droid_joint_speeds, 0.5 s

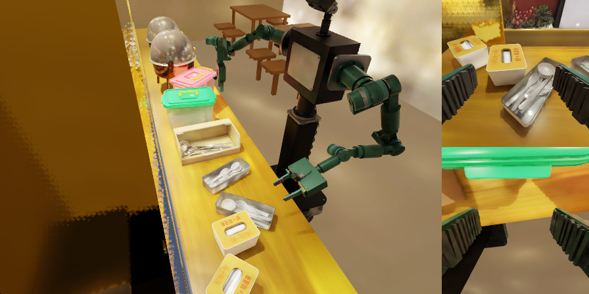R joints -72 36 95 -126 75 128 61, 330 -440 256, 0 3 -100, -16 -99 -3, 71. L joints 117 98 -91 -120 27 28 -23, 352 475 213, 92 2 -40, 1 -100 -1, 80. Camera 802 1058 1012, -23 -74 -63, -95 30 0

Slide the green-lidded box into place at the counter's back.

[-0.12, 0.00, -0.04, 0.08, -0.15, -0.16, -0.14, 0.13, 0.00, 0.00, 0.00, 0.00, 0.00, 0.00, 0.00, 0.00]
